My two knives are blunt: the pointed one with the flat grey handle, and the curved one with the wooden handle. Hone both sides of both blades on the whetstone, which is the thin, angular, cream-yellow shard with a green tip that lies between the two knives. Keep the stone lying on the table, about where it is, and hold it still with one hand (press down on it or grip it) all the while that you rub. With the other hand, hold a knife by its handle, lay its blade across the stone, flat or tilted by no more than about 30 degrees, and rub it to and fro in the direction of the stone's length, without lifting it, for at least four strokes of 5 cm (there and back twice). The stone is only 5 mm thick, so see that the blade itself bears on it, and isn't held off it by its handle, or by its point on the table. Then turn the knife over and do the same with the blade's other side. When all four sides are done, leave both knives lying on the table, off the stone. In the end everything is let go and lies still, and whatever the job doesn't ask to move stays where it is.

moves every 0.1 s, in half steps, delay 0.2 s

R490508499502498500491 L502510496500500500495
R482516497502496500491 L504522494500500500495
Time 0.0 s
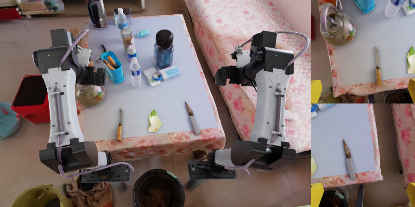C558 R575638361499589546600501500094 L436638359500588548600500500094

R462532492506492500486 L511544485500498500492
R443538489512488503490 L517554477504498500494
R451528485510492503495 L517540475
R451530485508492502491 L517542475504498500495
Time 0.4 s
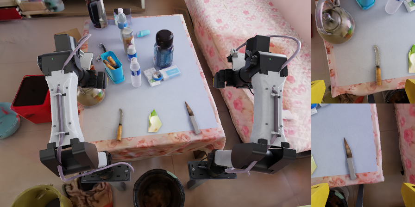C558 R570645361497588547600501505077 L438646358501589546600499500085

R444538491510492503491 L517552479504498502495
R437548487510490505495 L519566473
R459532488508496504500 L513544479
R459530488508496504490 L513544479502496500494
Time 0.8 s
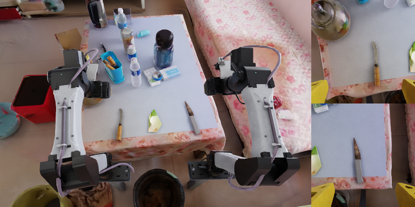C558 R560652359492586550599502513068 L441656354501588547600500500080

R450536491510494503491 L515550483504496500494
R439548487510490503500 L517566473
R461532488506496502500 L511544481
R461532488508496502490 L511544481502496502495
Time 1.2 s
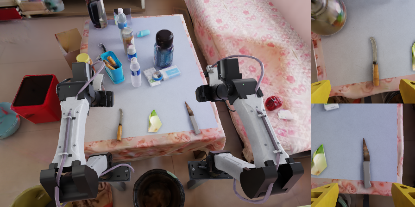C558 R552660358487584553598502520059 L443666351501588547600499500075

R452536493512494503490 L513550485504496502495
R441548487510490505495 L517566475
R462534490506496502500 L511546481
R462534490506496502491 L511546483502494500494
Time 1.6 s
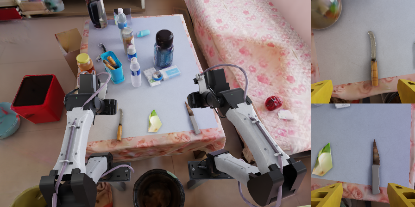C558 R544666357483582555597503526049 L445674348500588547600500500070

R452534493510494505491 L511552485504494500494
R443548487510492505495 L515568475
R462534490506496502500 L509548480
R464534490506498502490 L509546482502494502500
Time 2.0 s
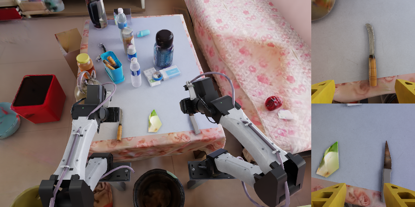C558 R534675355478579557594503533041 L448685344500589547600499501065

R454536496510496503491 L511552487506494502500
R443552489510492503500 L513568477502494502500
R462542490504496500500 L507548482500494500500
R464542490504496500490 L505544486502494500500
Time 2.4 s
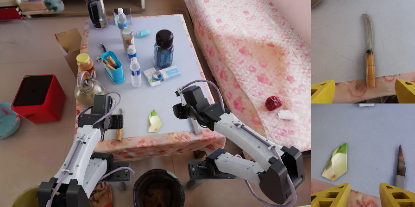C558 R526682354473576559592503539032 L451695340500588547600500501065

R454542496508494502490 L506546492506494500500
R443556489508490500495 L509562484
R465546488502494498500 L503544488
R467544488504496498492 L498536492
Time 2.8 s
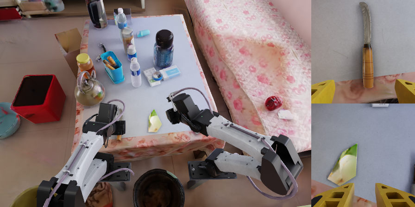C558 R517689353468573560589502545022 L453704338500588548600499502065

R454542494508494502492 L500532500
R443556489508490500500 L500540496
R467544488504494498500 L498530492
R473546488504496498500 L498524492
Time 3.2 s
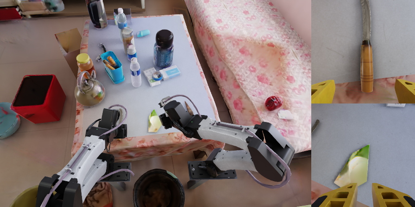C558 R510696352464571561587502549015 L453709338500587549600498504065

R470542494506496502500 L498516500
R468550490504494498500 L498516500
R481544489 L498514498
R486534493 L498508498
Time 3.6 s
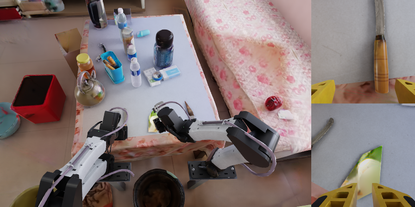C558 R504703351460569561584501554015 L453712337499587549600498504065

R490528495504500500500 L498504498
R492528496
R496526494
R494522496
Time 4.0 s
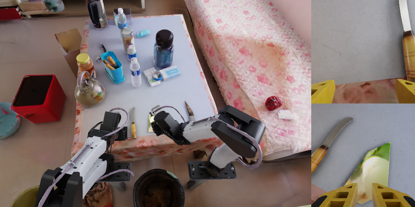C558 R501710350460568561583500555015 L453713337499587548600499504065

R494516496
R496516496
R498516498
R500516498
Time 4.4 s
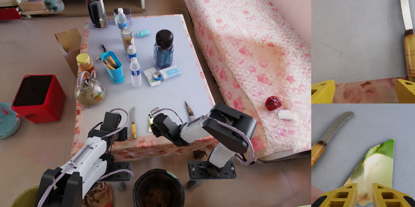C558 R500713350460569561583499556015 L453714337498588548600499504065

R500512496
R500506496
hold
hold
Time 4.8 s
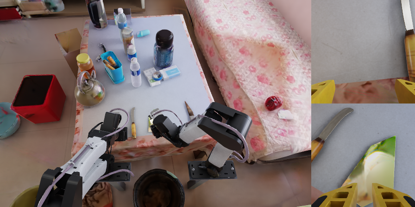C558 R500715350460569561583499555015 L453714337498587548600500505065

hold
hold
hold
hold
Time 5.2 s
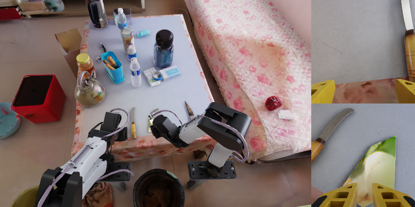C558 R500715349460568561583499555015 L453714337498587548600500505065

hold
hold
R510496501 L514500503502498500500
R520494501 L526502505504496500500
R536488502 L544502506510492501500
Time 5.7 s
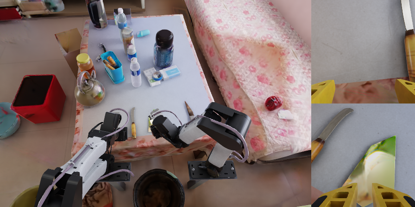C558 R501716349461569561584499555015 L454714337499587549600500504065

R540476506 L548506505512486503500
R530474508502494504500 L530506504510482503500
R516480503502492504500 L518504505510476503500
R510486499500492502500 L516500509510478503500
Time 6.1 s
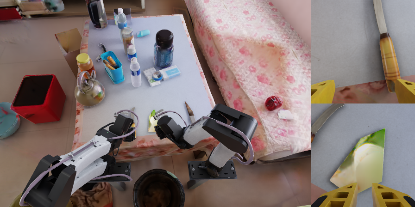C558 R507715349462569562585499553015 L464714338500584554600499500065

R508488498500492502500 L520498509510480503500
R506484502502494504500 L517492513512482501500
R504486502500494504500 L519486519512484499500
R500488502500494502500 L521480525514486497500
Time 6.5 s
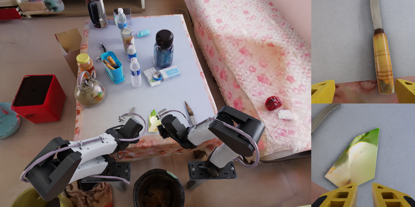C558 R510714349462569562584499554015 L467717336494584554600503506065

R498488502502494502500 L523480523512490497500
R496488502 L523480523512492497500
R496488502 L525480523512492499500
R496488502 L523482521510492499500
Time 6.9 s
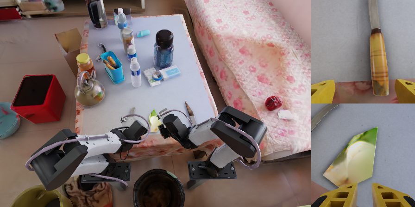C558 R510714349462569561584498554015 L469717337493582557600502510065

R496490502 L517482521508494498500
R498496500 L511480521508494496500
L511482519508496496500
L511482519506496496500
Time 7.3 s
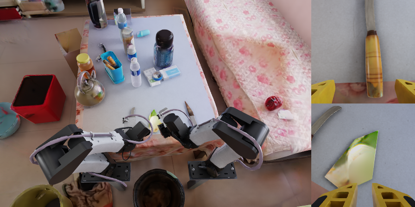C558 R510713350460568562583499556015 L470717337491581558599503512065

L511482517506498498500
L509486515
L504492506
L500498502
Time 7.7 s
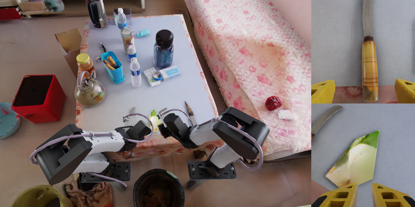C558 R510713349460568561583499556015 L472715340492579560599500513065

hold
hold
hold
L500506500498500508485
L502510500497500516485
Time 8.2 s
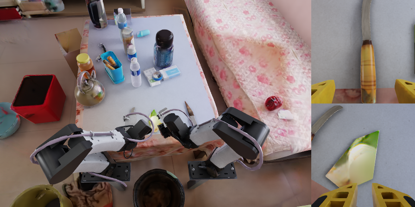C558 R510713349460568561583499556015 L472715340492579561599501513065

L504520500496500528487
L504524502498498536493
L500526502500496528500
L498522504503496516500
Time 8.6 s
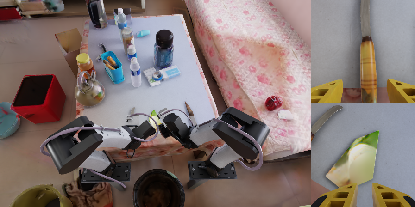C558 R510713349460568561583499556015 L473718339481580557598516510044

L496518504506496506500
L498516504504498502500
L498512502
L496514500
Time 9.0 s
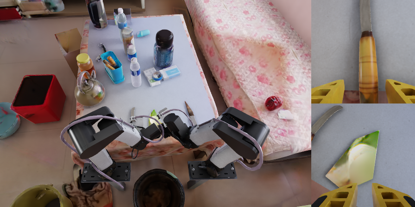C558 R510713349460568561583499556015 L473722340475578558597523512044

L496516498
L494520496
L490518495
L488512493
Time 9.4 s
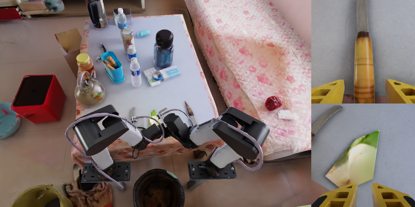C558 R510713349460568561583499556015 L474724341475577558597522512044

L488508491
L486506491
L486506491
L486506491
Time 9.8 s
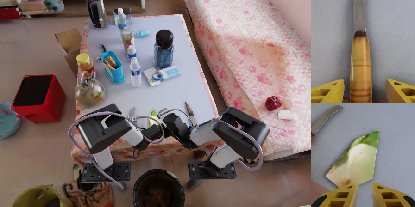C558 R510713349460568561583499556015 L474725341475577558597522512044

L486506491
L488506493
L494504496
L496502498
hold
